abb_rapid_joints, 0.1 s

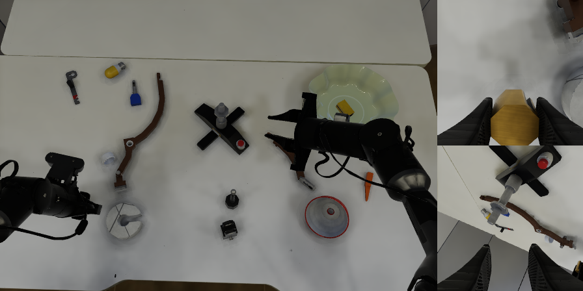R joints 8 108 -75 62 45 52, 430 -101 186, 37 69 -63, -89 7 -45, 27. L joints -1 89 -40 -2 35 8, 268 301 62, 16 -2 -99, -12 -99 0, 32. Camera 106 -16 863, 38 3 -93, 9 -100 0
T_ROB_R: MoveAbsJ [8.0,108.3,-74.7,62.2,45.2,51.6], vmax, fine, tool0;
T_ROB_R: g_MoveTo 27.2;
T_ROB_L: MoveAbsJ [-1.2,89.4,-39.8,-1.5,34.7,7.5], vmax, fine, tool0;
T_ROB_L: g_MoveTo 32.1;

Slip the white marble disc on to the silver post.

T_ROB_R: g_MoveTo 28.1;
T_ROB_L: MoveAbsJ [2.2,91.5,-39.3,-1.2,32.7,5.0], vmax, fine, tool0;
T_ROB_L: g_MoveTo 0.0;
